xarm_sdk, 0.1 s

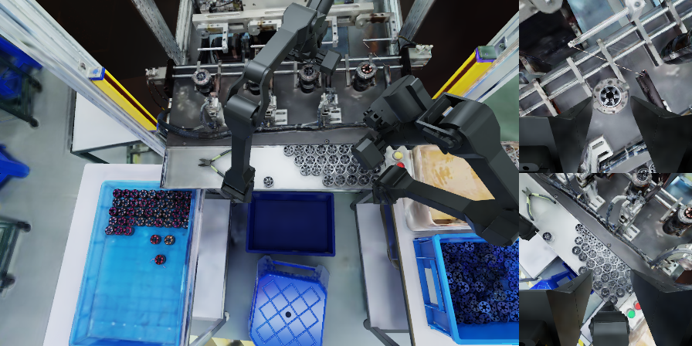R 95 -129 374, 34 33 -88, 69 -72 -1, 44. L 383 3 277, 26 -15 -95, -50 -87 0, 44. Camera -187 64 1022, 28 11 -95, 3 -99 -11
right.set_servo_cartesian([95.2, -128.9, 374.3, -179.7, -28.0, 43.5])
right.set_gripper_position(432)
left.set_servo_cartesian([383.2, 3.5, 276.7, -179.9, -17.4, -29.9])
left.set_gripper_position(438)

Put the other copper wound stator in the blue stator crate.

right.set_servo_cartesian([95.4, -129.0, 374.3, -179.7, -28.0, 43.4])
right.set_gripper_position(433)
left.set_servo_cartesian([385.3, -6.2, 277.8, -180.0, -18.1, -30.9])
